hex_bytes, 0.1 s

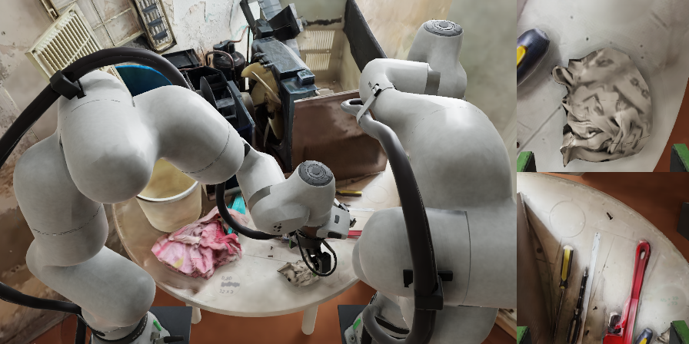R 345 787 726, 4 100 6, 16 5 -99, 91. L 117 1003 538, 2 100 -1, 56 -2 -83, 91. Camera 1083, 0 77 64, 100 0 0

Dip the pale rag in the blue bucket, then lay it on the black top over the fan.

8008008008008008000007FA80086F7F67FA7FC000
